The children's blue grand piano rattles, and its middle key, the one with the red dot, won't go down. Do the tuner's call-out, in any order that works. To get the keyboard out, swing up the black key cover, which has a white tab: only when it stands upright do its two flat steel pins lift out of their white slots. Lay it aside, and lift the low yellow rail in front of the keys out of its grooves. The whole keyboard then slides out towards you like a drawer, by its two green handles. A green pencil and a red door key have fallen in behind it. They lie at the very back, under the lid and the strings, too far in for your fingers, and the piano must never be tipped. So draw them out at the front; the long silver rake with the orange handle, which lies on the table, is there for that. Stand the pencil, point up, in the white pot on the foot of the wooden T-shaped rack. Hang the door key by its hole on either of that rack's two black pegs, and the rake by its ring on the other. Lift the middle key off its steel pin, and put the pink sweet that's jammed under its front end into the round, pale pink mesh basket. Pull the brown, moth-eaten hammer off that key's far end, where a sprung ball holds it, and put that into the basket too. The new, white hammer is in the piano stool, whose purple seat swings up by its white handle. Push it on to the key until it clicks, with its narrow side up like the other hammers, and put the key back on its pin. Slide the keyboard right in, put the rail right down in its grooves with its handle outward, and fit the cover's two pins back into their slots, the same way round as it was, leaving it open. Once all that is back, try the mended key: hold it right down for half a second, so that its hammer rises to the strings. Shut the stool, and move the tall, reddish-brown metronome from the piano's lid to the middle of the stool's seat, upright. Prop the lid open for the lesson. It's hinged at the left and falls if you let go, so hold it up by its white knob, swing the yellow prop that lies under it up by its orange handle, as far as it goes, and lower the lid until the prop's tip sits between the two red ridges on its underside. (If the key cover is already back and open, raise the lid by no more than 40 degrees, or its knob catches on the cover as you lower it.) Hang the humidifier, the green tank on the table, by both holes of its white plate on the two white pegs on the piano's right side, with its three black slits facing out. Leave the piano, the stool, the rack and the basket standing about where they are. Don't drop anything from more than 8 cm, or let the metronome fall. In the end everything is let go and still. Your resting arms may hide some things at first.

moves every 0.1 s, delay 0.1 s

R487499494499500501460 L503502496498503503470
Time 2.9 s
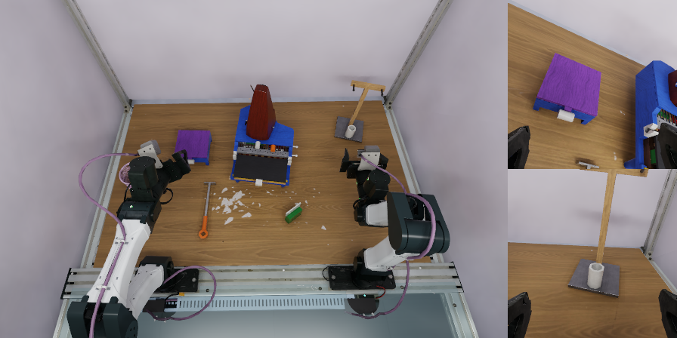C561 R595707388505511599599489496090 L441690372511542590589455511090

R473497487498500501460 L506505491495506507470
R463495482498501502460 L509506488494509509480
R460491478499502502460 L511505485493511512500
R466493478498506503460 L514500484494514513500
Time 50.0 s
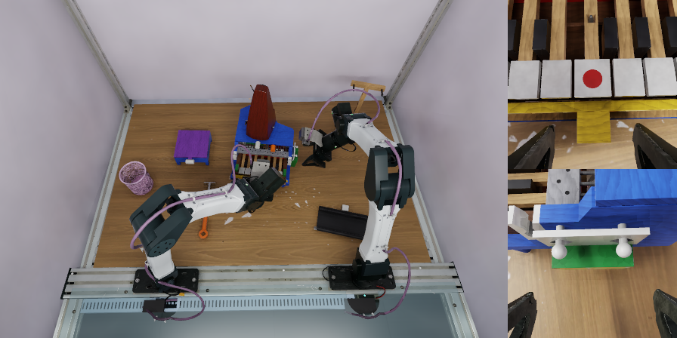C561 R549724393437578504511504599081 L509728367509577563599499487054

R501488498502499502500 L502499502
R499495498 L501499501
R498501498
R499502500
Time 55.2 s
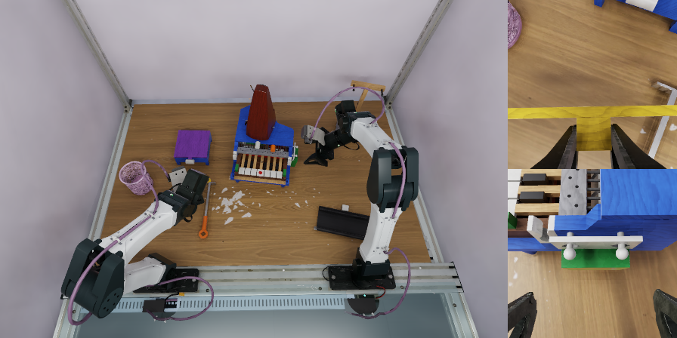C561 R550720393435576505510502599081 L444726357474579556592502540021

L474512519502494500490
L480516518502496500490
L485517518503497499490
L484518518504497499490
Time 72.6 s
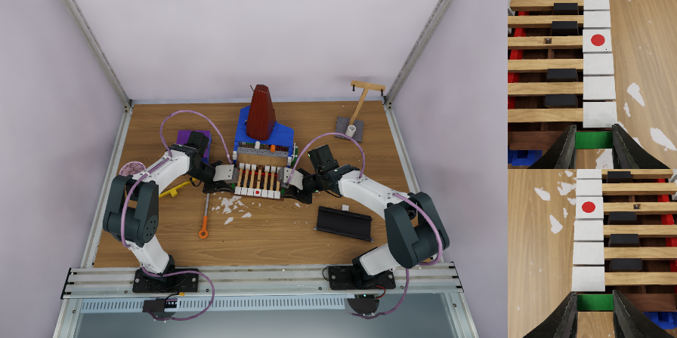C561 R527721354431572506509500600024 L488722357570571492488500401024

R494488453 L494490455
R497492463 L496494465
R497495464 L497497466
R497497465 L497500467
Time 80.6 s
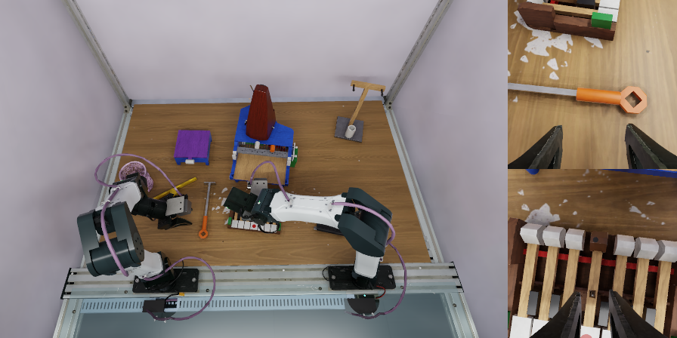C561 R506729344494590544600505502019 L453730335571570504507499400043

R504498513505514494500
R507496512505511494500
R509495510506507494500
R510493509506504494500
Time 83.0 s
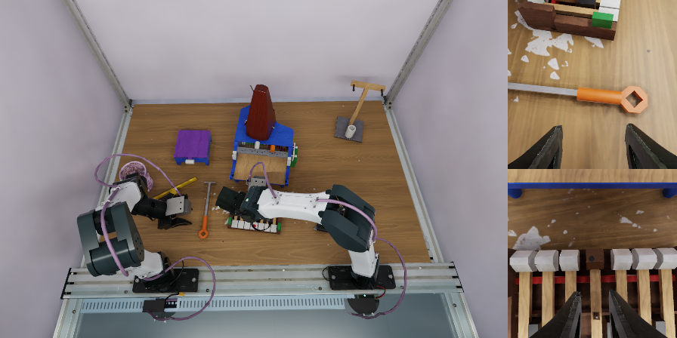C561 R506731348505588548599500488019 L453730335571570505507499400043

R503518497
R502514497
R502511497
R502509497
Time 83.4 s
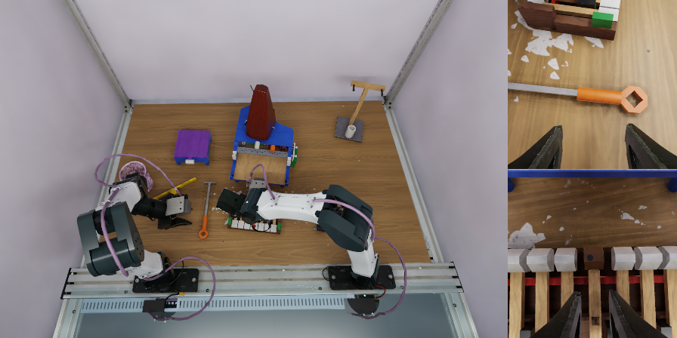C561 R506734348505588548599500488019 L453730335571570505507499400043

R503508497
R503508497
R503508497
R503507497
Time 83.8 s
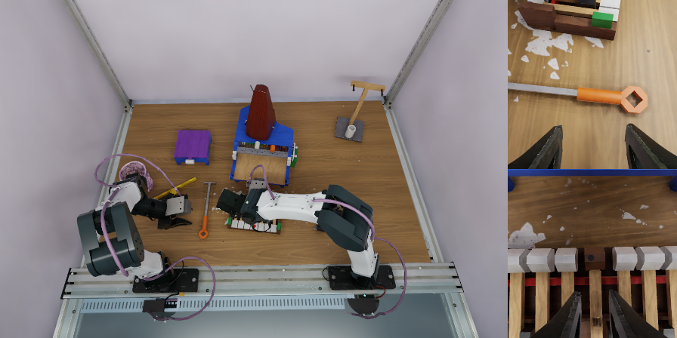C561 R506734348505588548599501488019 L453730335571570505507499400043

R500504498
R499502499
R499501499
hold
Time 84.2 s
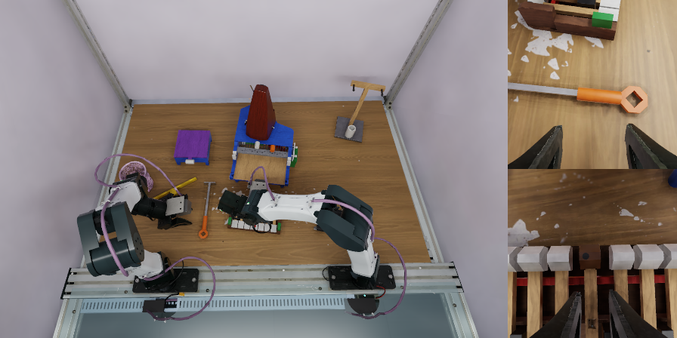C561 R507736348505588548599500488019 L453730335571570505507499400043

hold
hold
hold
hold
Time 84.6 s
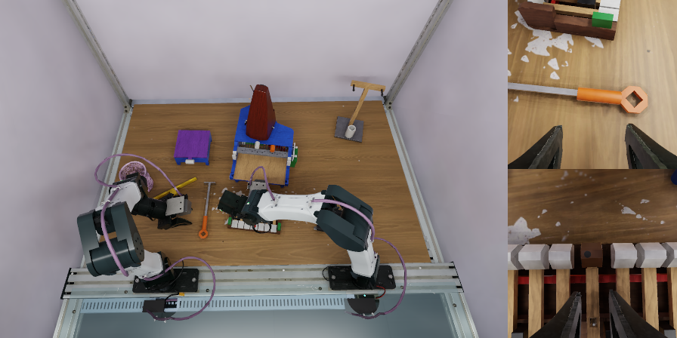C561 R507736347505588547599501489019 L453730335571570505507499400043

R500503500
R500506501500500501500
R500507501
R499509502
R498508502
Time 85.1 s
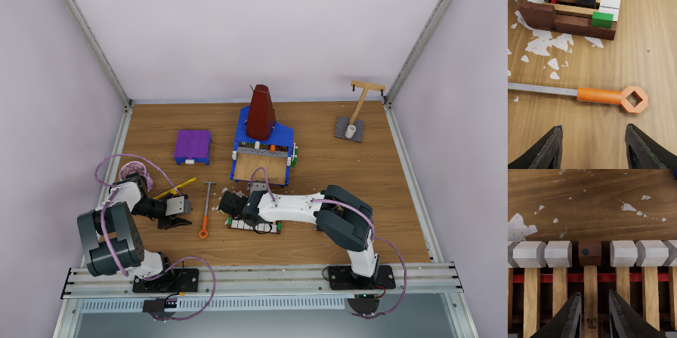C561 R507738347505588547599500489019 L453730335571570505507499400043

R497507503
R498505502
R499503502
R499501501
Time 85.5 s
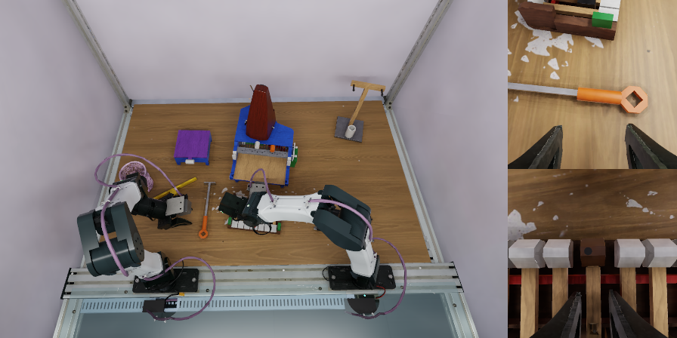C561 R507739347504588547599501490019 L453730335571570505507499400043

hold
hold
hold
R500500501501501500481
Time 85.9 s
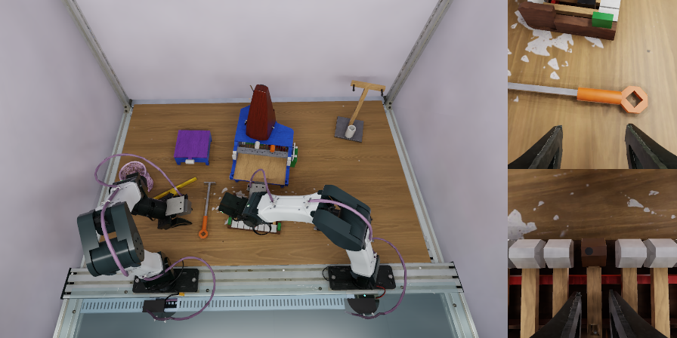C561 R506740347504588547599501490019 L453730335571570505507499400044

R500500501501501500481
R500500501501501500491
R500500501501501500492
R500500501501501500492
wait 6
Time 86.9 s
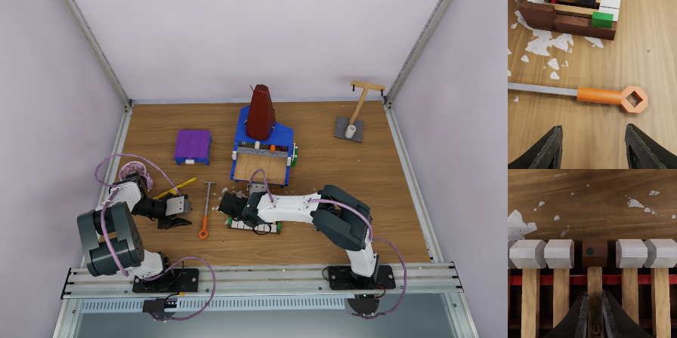C561 R506740347504588547599501490009 L453730335571570505507499400044

hold
R501496501
R500492501
R500486501
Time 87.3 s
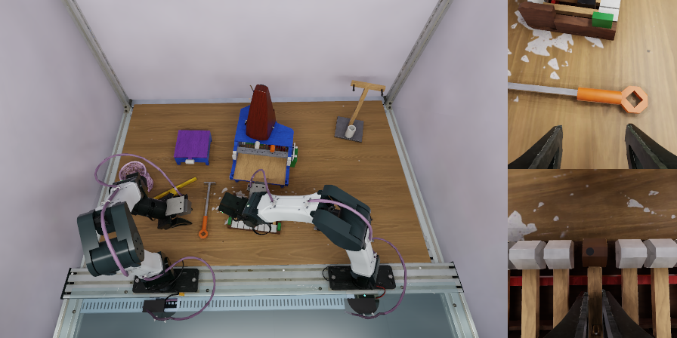C561 R506740347504588547599502489009 L453730335571570505507499400044

R500480501
R499469502
R498460502
R499463502
R500469501
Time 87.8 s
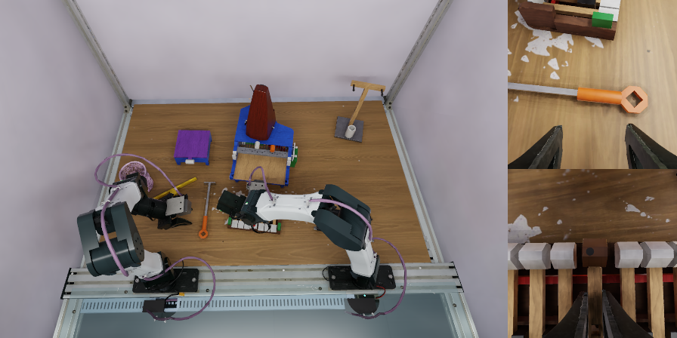C561 R506737347505588546599500489009 L453730335571570505507499400044

R502475500
R500476500502499503492
R499476501502499504492
R498476502502499504492
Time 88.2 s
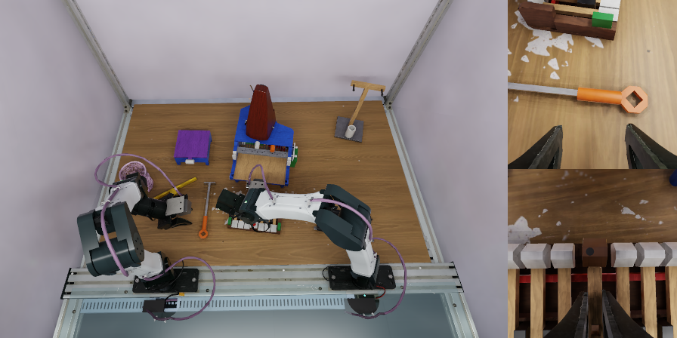C561 R507735347507589546599498489009 L453730335571570505507499400044

R498478502502500504492
R498485501
R498494500
hold
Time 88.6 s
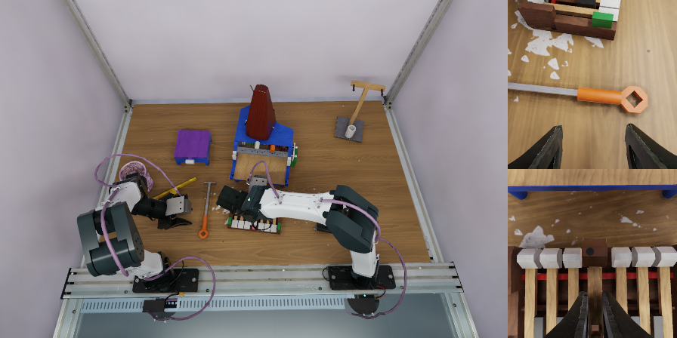C561 R506729348503588548599503489009 L453730335571570505507499400044

R500503500
R500503501
R499503501
R499503500
R499503500
R499503500
R500503500
R500503500
R500503500
R507498497500494504492
R513493493501488510492
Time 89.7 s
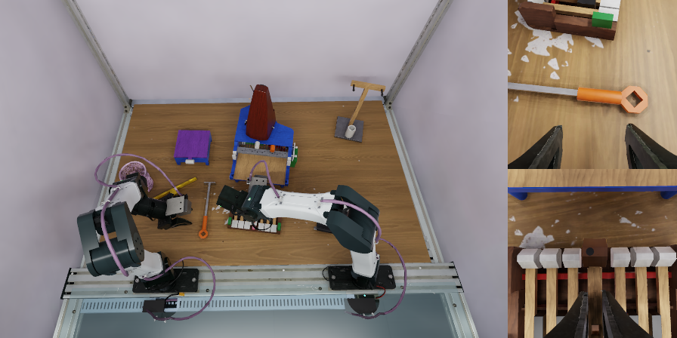C561 R506729347503588548599503489009 L453730335571570505507499400044

R519489489501482514492
R516480488501479520492
R505475489502476525492
R501480488502475525492
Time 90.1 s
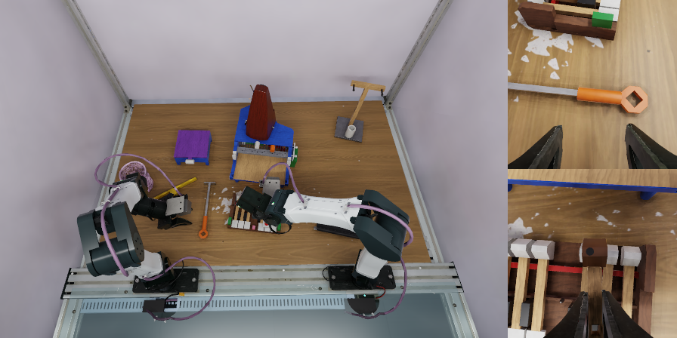C561 R516727345491587548599510500009 L453730335571570505507499400044

R502486485501473524492
R501488485501473523492
R500488485501473523492 L514496501496501499495
R498488484502473523492 L529492503491503499495
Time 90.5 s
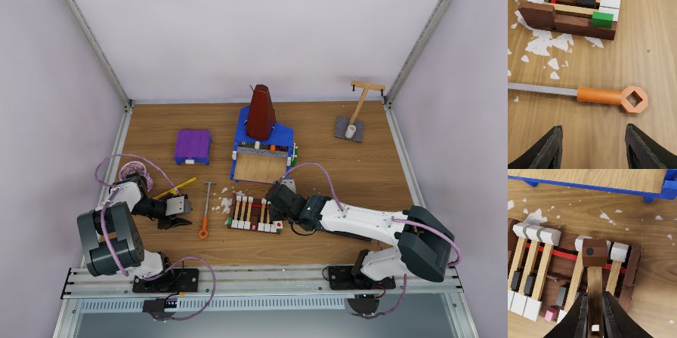C561 R522724343467583545594528517009 L453730335571570504507499400043

R493490485502476519492 L532491504490503499493
R493491484502476518492 L535488508488501498500
R493491484502476518492 L536489509486499497500
R496492484502477518492 L538489509485499497500
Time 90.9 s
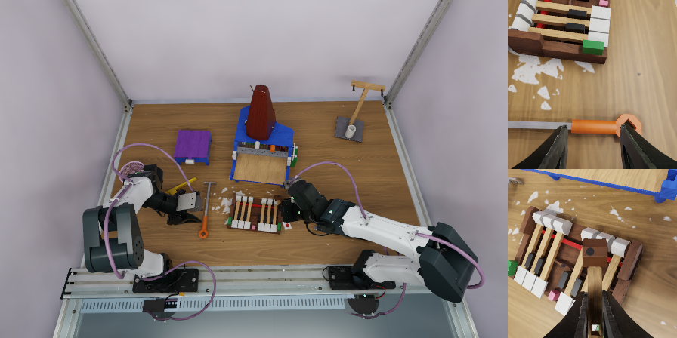C561 R526722341449577538586541531009 L462727335570571493500491400036

R497492484503478518492 L544488509484500496500
R495491483503478518492 L545487509483499496500
R495491482503478518492 L547485510482499495500
R492491484503481515492 L535489507486498495500
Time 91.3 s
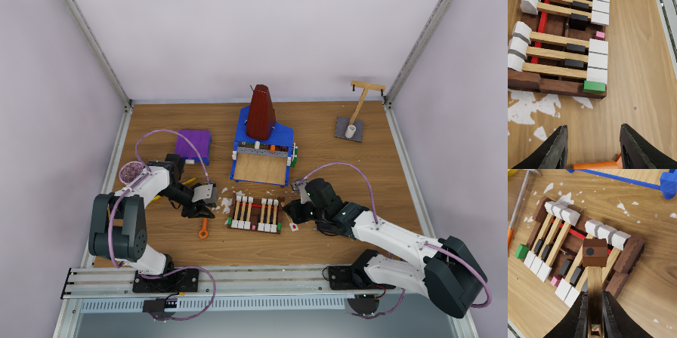C561 R530722340437571532577550540009 L475725337569569481495477403036

R493490484504481515492 L535488505485498495500
R494491484504481516492 L537487504484499495500
R497493483504480517492 L545485506482501495500
R496493485504483515492 L537487502484501495500
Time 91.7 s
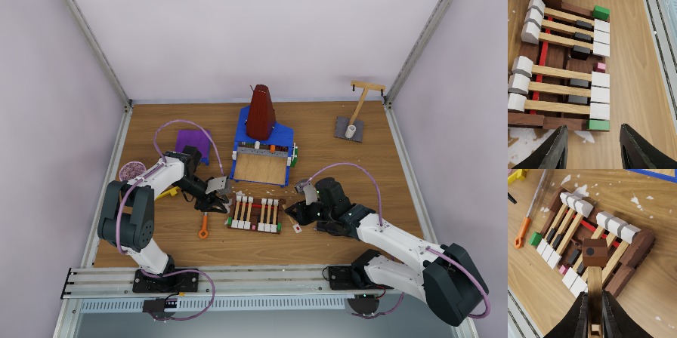C561 R531722338429565525568557546009 L485722340570566472493467406036

R494491483505481515492 L535487500483500496500
R495490482505480516492 L535486499481500497500
R499492481505480517492 L544483502480501496500
R498494483504483514492 L536487499483501496500
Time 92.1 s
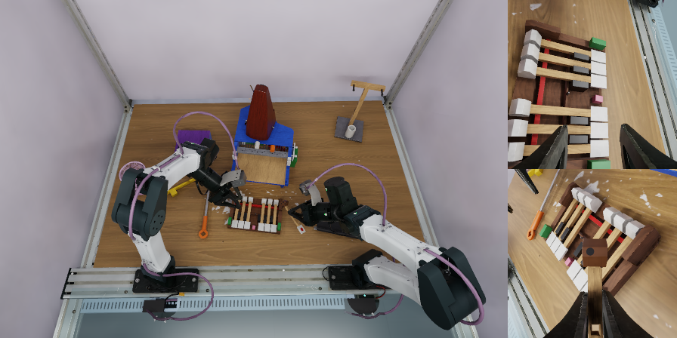C561 R533722337422560520560561552009 L494719342570562464491458410036

R497495480504481515492 L534487498482501496500
R497495479504479516492 L535486498481501497500
R501497478503479518492 L543483502480502496500
R502497478503480517492 L547485497480503496500
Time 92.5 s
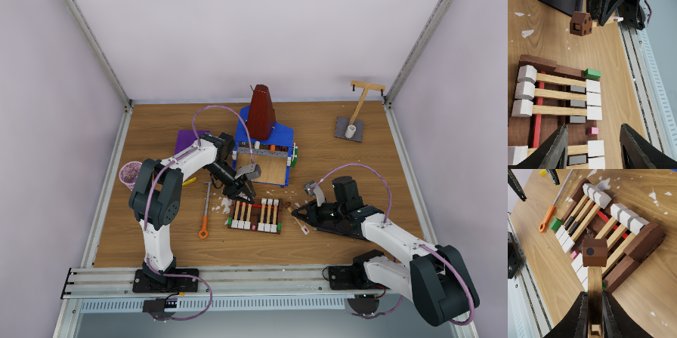C561 R536723336416552514550565557009 L507716345569555453486446417036

R499495476504480517492 L541487493480502497500
R498493476503481516492 L534489492481501498500
R497492477503483515492 L528490494483500498500
R497491480502485514492 L522494492487499498500
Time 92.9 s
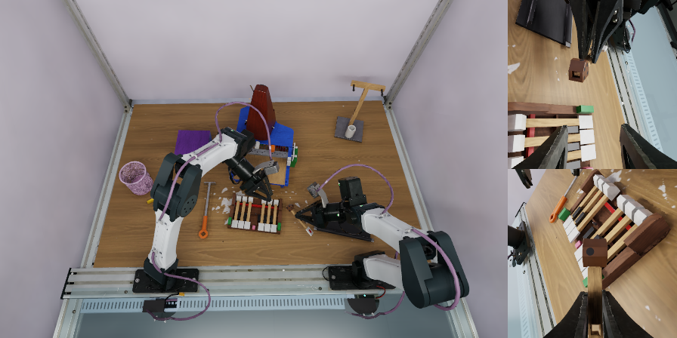C561 R538725335412546506540567562009 L519714345568548445482438424036

R497487484503487514492 L517497491490498498500
R496486487503489514492 L514499490492498498500
R496485488503490514492 L513501491494499497500
R495485488502491513492 L512502492495499497500
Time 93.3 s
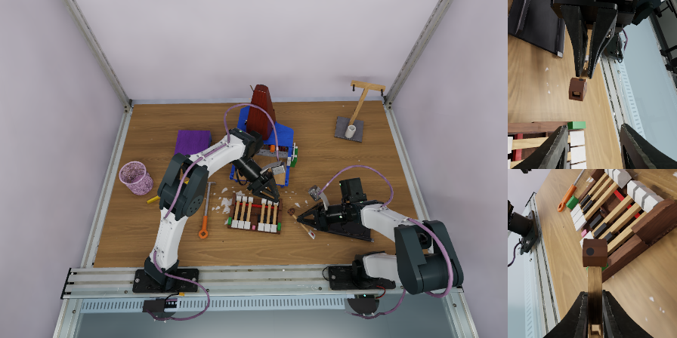C561 R539726332410543499532569565009 L525713343567544441483432429036

R496485490502492513492 L510504492495499497500
R496484491502492513492 L510505492495499497500
R496485491501493513492 L509504492496499497500
R495485491501494512492 L507502494496499497500
